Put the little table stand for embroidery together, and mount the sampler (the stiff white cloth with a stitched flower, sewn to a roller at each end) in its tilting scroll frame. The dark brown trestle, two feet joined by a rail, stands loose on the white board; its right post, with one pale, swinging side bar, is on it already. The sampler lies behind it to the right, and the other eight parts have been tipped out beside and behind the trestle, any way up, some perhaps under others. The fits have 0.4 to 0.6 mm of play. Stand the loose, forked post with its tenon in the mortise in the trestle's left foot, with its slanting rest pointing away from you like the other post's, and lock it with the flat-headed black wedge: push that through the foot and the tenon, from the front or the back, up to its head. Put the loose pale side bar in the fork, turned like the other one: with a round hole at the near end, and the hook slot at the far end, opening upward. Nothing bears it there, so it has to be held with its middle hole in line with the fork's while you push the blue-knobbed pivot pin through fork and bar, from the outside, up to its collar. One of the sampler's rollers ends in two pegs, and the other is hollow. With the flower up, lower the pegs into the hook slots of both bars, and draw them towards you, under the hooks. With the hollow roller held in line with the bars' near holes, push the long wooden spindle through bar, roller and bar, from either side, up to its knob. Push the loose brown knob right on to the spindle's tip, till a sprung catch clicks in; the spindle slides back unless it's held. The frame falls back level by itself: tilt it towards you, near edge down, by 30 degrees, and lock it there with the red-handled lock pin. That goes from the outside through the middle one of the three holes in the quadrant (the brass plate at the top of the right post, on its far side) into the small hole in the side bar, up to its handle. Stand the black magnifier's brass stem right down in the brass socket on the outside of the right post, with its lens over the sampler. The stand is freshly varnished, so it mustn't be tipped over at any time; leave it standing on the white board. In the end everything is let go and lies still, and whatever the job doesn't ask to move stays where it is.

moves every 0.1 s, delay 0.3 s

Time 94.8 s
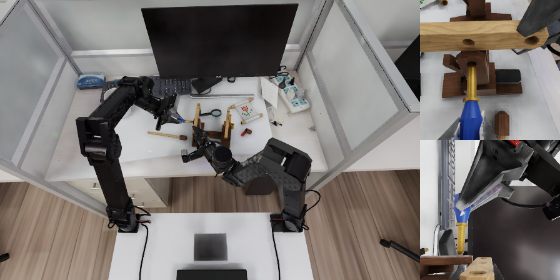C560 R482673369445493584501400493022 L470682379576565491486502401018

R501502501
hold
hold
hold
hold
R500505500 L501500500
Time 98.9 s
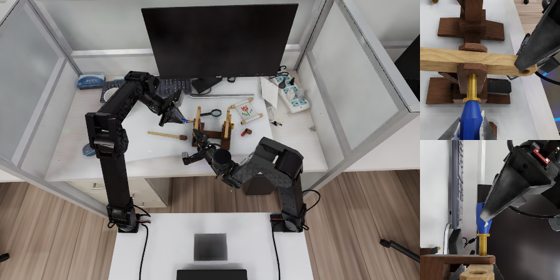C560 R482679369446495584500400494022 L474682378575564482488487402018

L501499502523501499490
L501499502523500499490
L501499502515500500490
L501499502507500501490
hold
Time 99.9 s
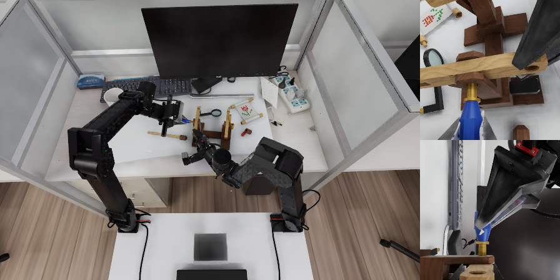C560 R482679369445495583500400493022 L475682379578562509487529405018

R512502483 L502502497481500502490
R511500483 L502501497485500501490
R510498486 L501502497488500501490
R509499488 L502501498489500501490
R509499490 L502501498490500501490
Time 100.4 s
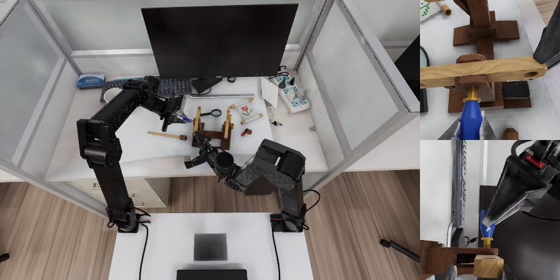C560 R484680366445496583499400494037 L476682379576565495485510402018

R507498492 L501501498491500501490
R506498493 L501502498492500501490
R506499493 L501502498493499500490
R504500496 L501501498495499500490
R502499498 L501501498490500501490
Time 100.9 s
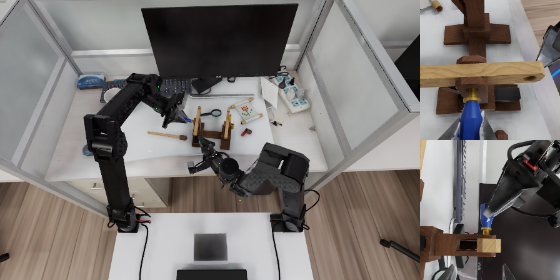C560 R487680360445495583499400494037 L477682379574565485485494401018

L501501498483500502490
L501501498495500500490
L501502498510500498490
L502501500520500498490
L502501502522500499490
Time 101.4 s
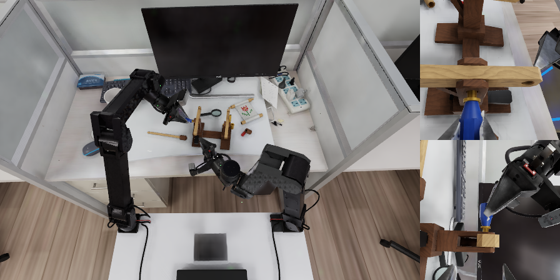C560 R488680358445495583500400493037 L477682379573564477486480403018

L502500503522501499490
L502501503521501499490
L503501502522500498490
L504500502523500498490
L504500502514501499490
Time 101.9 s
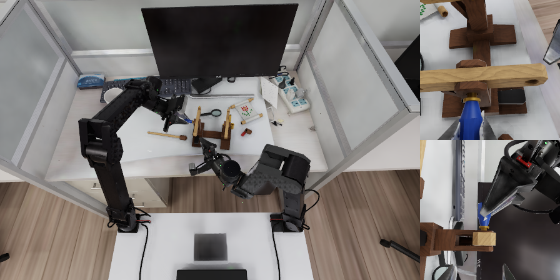C560 R488679358445494583500400493037 L478682378576565495486509401018

L503500502506501500490
hold
hold
hold
hold
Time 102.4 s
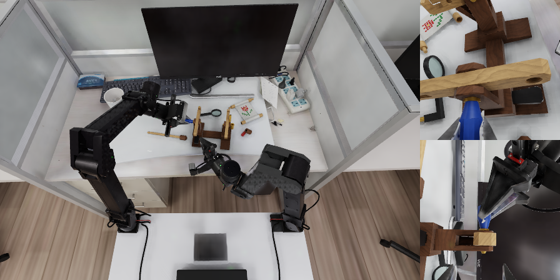C560 R489679358445494583500400493037 L479682379578562509486530406018

R511497496495499499500 L500501500500500500517
R523493492491498497500 L500501500500500500517
R530492491485497496500 L493495499500500500513
R533498492481496494500 L486490498
R523505494484496494500 L486490498
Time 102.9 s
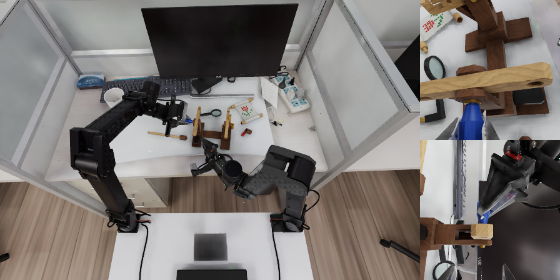C560 R490679358445496583499400494037 L479682379578562509486531406021

R523509495483495493500 L482492497499500504500
R528507495480495493500 L477495496497499508500
R533504497477495493500 L471504497495498514500
R532507498475494492500 L471514496494499519500
R530511499475494492500 L472520496493499521500
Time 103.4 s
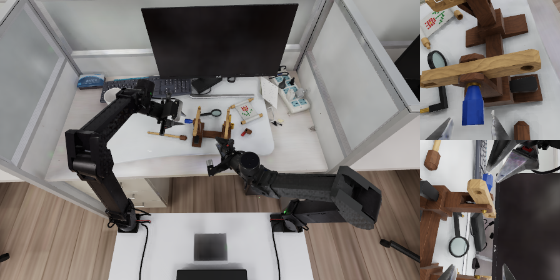C560 R505673355442517580495402517037 L473679378576564509486531406033

R528510501475494493500 L471523496493499522500
R525511504475493493500 L471522497493498522500
R523510506476493494500 L470521497493498522500
R521513508476493494500 L470521497493498522500
R520513511477493494500 L471520497493499522500
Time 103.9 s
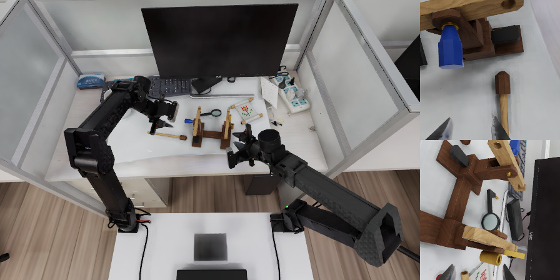C560 R521673358441547566485414549037 L461685378555583506480520404033

R517513514477493495500 L475517497494499520500
R515513516477493495500 L478514496494499517500
R513515519476493496500 L486508497496499510500
R512516520476494496500 L492505497497499505500
R509517521477494497500 L496502498498499503500
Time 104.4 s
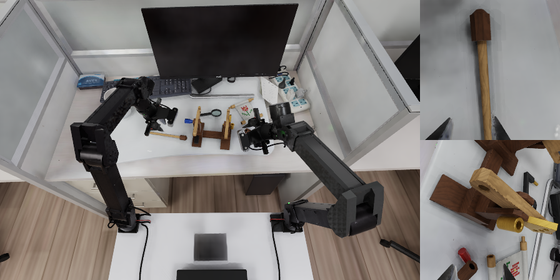C560 R531678368443571542474437573037 L450693378527596500477506403033

R507516522478495497500 L496502498
R504511513483496499500 L497502498
R503510511485497499500 L497502498
R501509513485497499500 L498501499
R501511514486498499500
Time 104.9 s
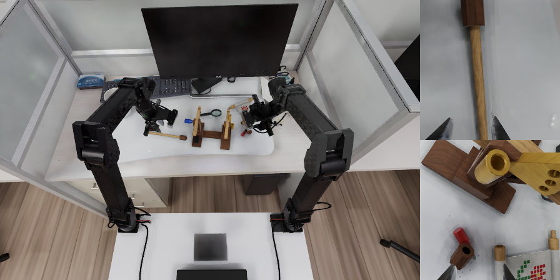C560 R536686381447584515466463586037 L447695377522598498477503403033

R501509508487498499500
R501505505489499499500
R501505503491499499500
R501504501492499500500
R501503500493499500500
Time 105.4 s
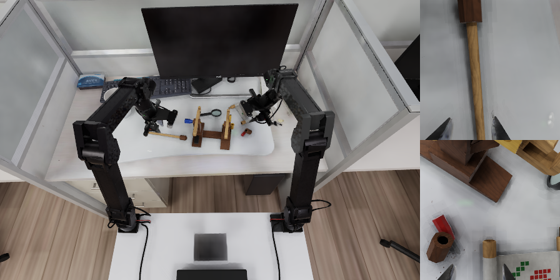C560 R537692391450587498462480590037 L447695377520598497478501402033

R501503500493500500500
R501503499493500500500
R501503499493500500500
R501502498494500500500
R501500496495500500500
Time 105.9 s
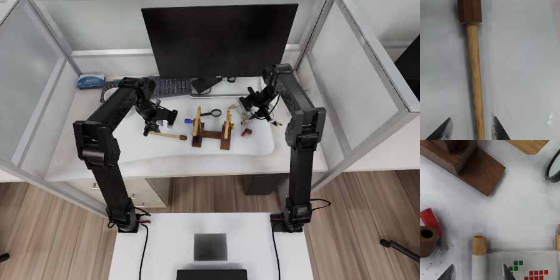C560 R537694395451587492460486591037 L447695377520598497478501402033

R501499494496500500500
R501499494496500500500
R501499494496500500500
R500499494496500501500
R500499493496500501500
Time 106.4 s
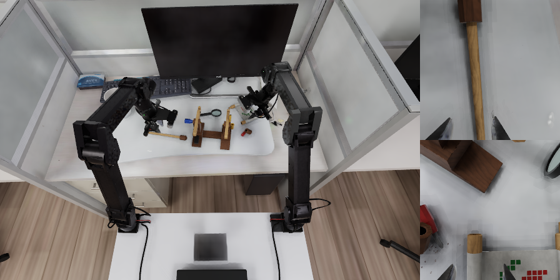C560 R537695397452587489460489591037 L447695377520598497478501402033

R500499495
R499499498
hold
hold
hold
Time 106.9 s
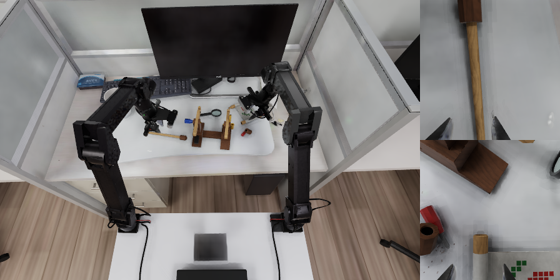C560 R537695396452587487460492591037 L447695377520598497478501402033

hold
hold
R497508499 L501509500
R494515498 L502516500
R495513499 L502515500
R494508501 L502513501
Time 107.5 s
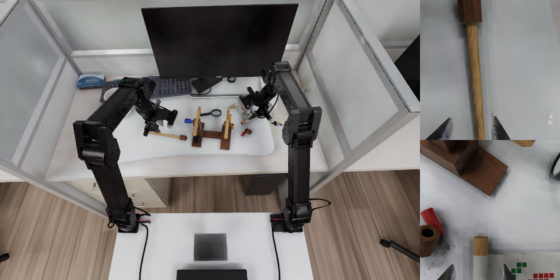C560 R537696395451586486460492591037 L447695377520598497478501402033

R495506501 L502512501
R496506501 L502511501
R496505501 L501509501
R496503501 L501509501
R496503501 L501509500
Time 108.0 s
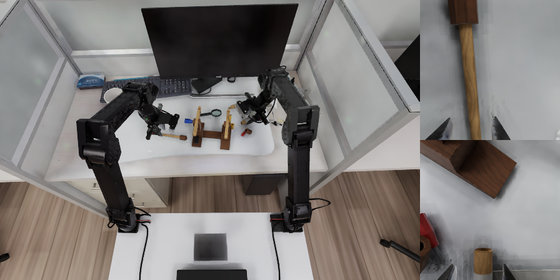C560 R535702394451586485459493591037 L448702377520598496478501403033

R496503501 L501509500
R497503501 L501508501
R498500501 L500505501
R499498501 L500502500
R499498501
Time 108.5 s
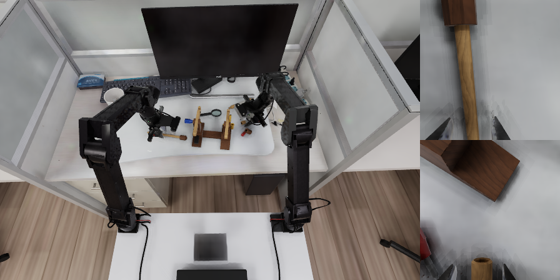C560 R534706394451586485460493591037 L448705377520598497478501403033

R499498501
R499498501502500500469 L500500500501500500467
R499498501502500500469 L500500500501500500467
R499498501501500500481 L500500501501500499480
R500498501500500499491 L500499501501500499492
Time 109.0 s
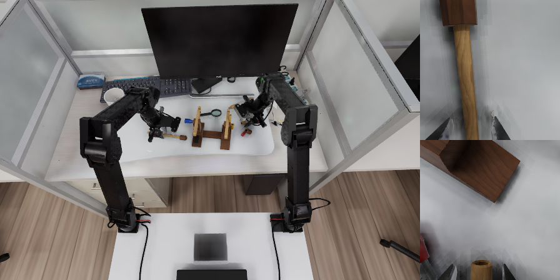C560 R534706394451586486460492591031 L448706377520598496478501403027

R500498501501500499491 L500499501501500499492
R501500500500500499491 L500499500500500500492
hold
hold
hold
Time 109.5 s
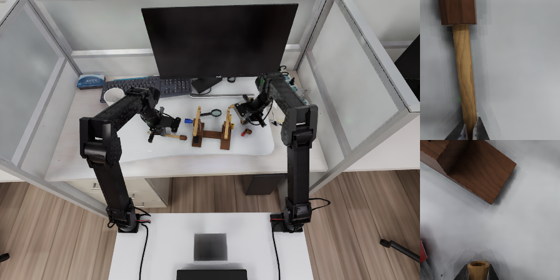C560 R533706394451586486460492591016 L448707377520598497478502403009

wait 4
R500493494 L500487500
R499486488 L500475500
R497472481500502501490 L499464494500500504492
R495463477 L499460487499500508492
R491461478500504501490 L499474488496484507492
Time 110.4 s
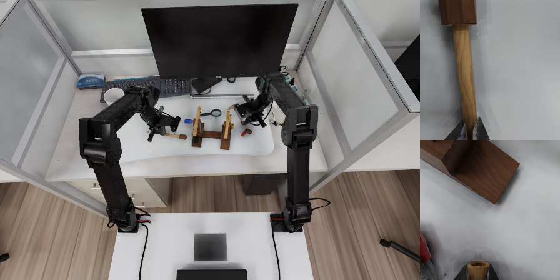C560 R534704393452587486460492591016 L448704377520598497478502403009

R489464479499506501490 L498491493494468504492
R487467480499506501490 L497501498493458503492
R486468481499507501490 L498501499493456502492
R483469481499508502490 L498501500493456502492
R483469481499508502490 L499502500494456502492
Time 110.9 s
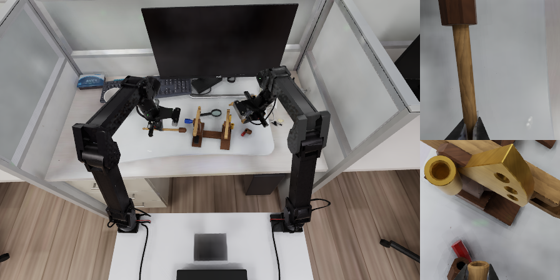C560 R531688384452587490465491593016 L448692374514599497500497400009

R488481488498505501490 L499502500496470502492
R485482489498506501490 L499502501496470502492
R480480487499508501490 L499502501495464502491
R475473483500510502490 L499502501494458502492
R483482490501507501490 L499502501496472502492
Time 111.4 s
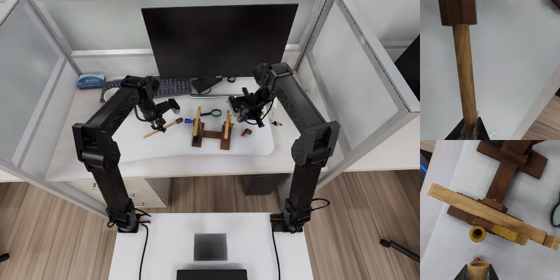C560 R525675377450587494474491596016 L448691375513599497557490418009

R481490494500508500490 L499502501496470502492
R474492494500510500490 L499502501495463502491
R466487491501511501490 L498502501494458502492
R463492494501512502490 L498502501494456502492
R462500499501513501490 L498502501494455502492
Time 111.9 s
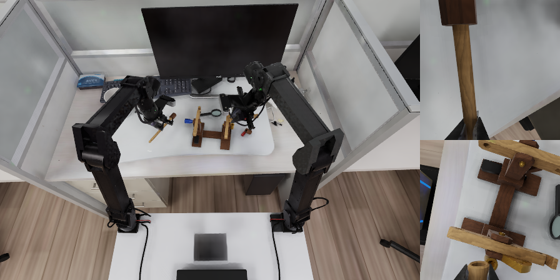C560 R516667371450587499485492599016 L448691375513599496589486457009

R462504501501513501490 L499502501494455502492
R463511504501512501490 L499502501493454502492
R464519507500511501490 L499502501493453502492
R468521509500510501490 L499502500494456502492
R474522509501508502490 L499502500493449502492
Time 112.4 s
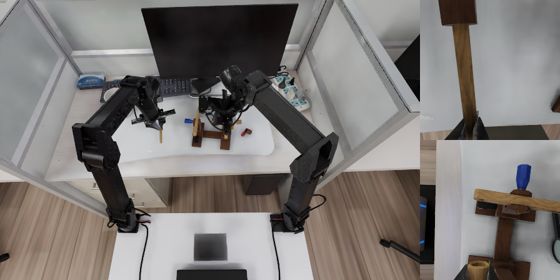C560 R499665367450586508502492600016 L447692375513599496596488523009

R480523509502506502490 L499502501492441503492
R487516508502504501490 L498501501491435503492
R493506506 L498501501491433503492
R496500505 L496495493495456509492
R497499504 L495489484499479515492
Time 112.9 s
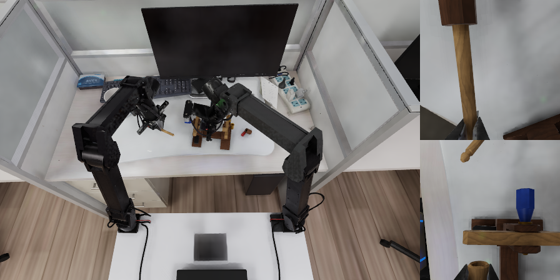C560 R488676369451586512513493599016 L447692375514599495551497586009

R497499504 L492498478501495520492
R497499504 L488512476502498522492
R498500503 L488525483502499519492
R498500501 L491524493504499513491
L493521498504499509491
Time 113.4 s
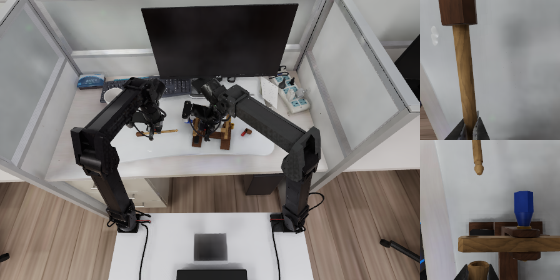C560 R488676369451586514514492599016 L445690368499600495506505600009

L494517499503500508491
L495513499503500507491
L495511500502500505491
L496510501501500503491
L497509502
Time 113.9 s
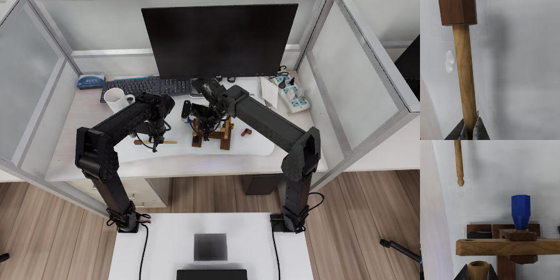C560 R487676370451586515514491599016 L443700364483599498505503600010

L496510501
L496510500
L496510500
L497508501
L496505501
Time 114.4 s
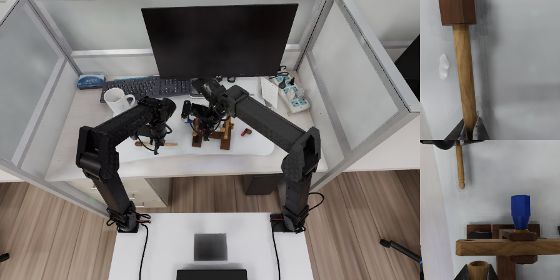C560 R487676370451586515514491599016 L443704364482598499505502600010

L496503500
L496502500
L496502500
L496502500
L497501500
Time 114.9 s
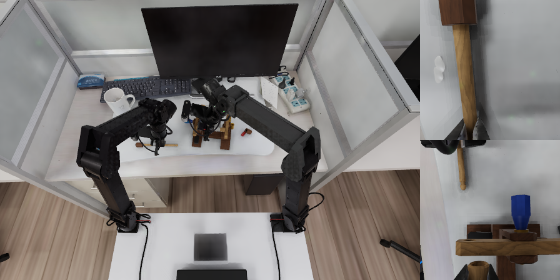C560 R487676370451586515514491599016 L443706364482598499505502600010

L498501500
hold
hold
hold
hold
L500500500500500500517
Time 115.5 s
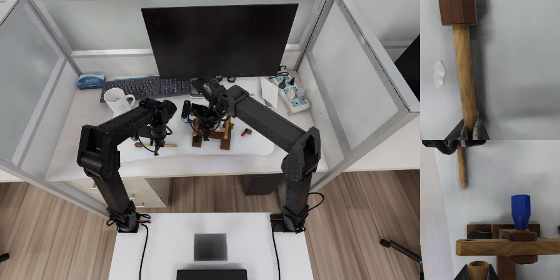C560 R487676370451586515514491599016 L442706364480598499505502600010

L500500500500500500517
L500500499500500500514
hold
hold
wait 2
L494492501
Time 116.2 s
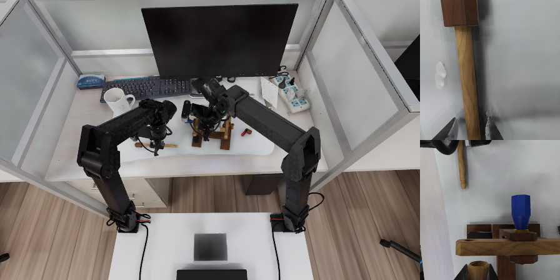C560 R487676370451586515514491599016 L442706364480598499505502600025

L488485501
L482480501501500495500
L479480499500501491500
L480486499499501485517
L483492498499502481517
L484495499500502478509
L485496500500502477500
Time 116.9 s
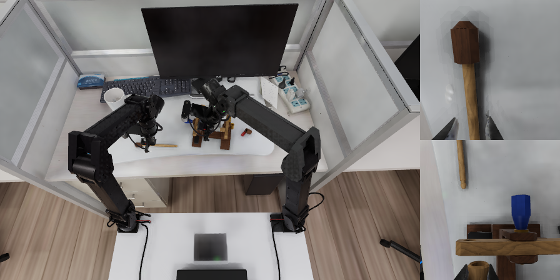C560 R487676370451586515514491599016 L435700365485599501503500600025

L486496500500503477500
L488495500501503478500
L494496500501503485500
L495497501501503487500
L496497501500502487500
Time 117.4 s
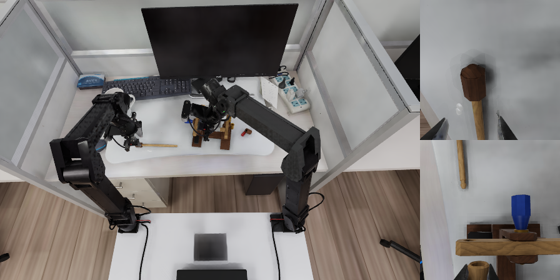C560 R487676370451586515514491599016 L424698364519598498503501600041

L493497500500501488500
L496496500500501489500
L499497501501501492500
L500497501501501492500
L498497501501501491500
